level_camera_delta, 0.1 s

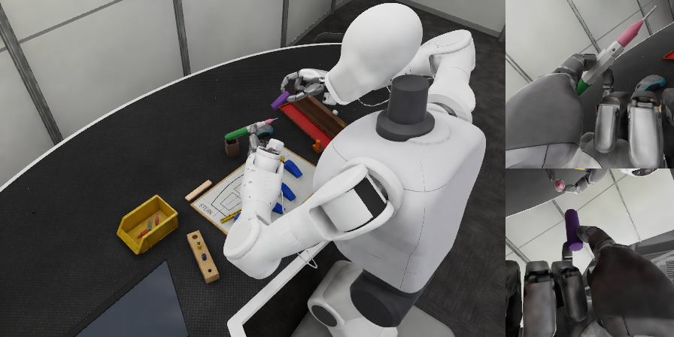R 115 818 1113, -76 50 -41, 57 22 -79, 19, tips -50 -83 194, -48 -110 195, -28 -79 95, -8 -80 88, 11 -87 81. L 10 913 1059, 2 -37 93, 15 92 36, 17, tips -46 87 188, -47 115 190, -26 85 90, -5 87 85, 13 92 75. Camera 1111, 0 73 69, 100 0 0

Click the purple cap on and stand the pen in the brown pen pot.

R500500500500500500481t500500500m500500500 L491493490501485478483t500500500i500500500
